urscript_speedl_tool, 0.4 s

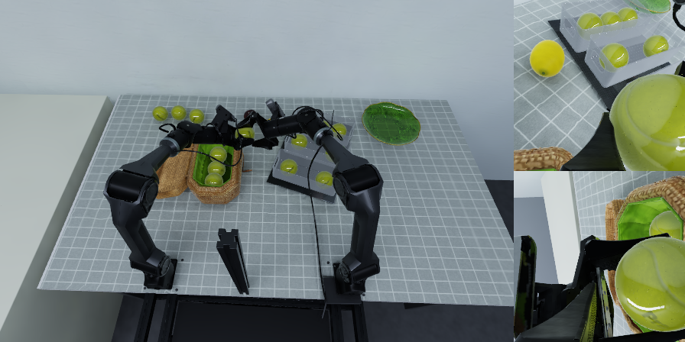R -35 718 580, -84 51 16, 50 86 -12, 91. L -47 736 586, 78 52 35, 55 -28 -79, 61. Camera 934, -1 86 52, 100 1 0

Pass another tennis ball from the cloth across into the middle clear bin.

speedl(in_tool([-0.002, 0.001, 0.020, 0.00, 0.00, 0.00]), a=5) # right
rq_move(123) # right
speedl(in_tool([0.002, 0.000, -0.001, 0.00, 0.00, 0.00]), a=5) # left
rq_move(177) # left
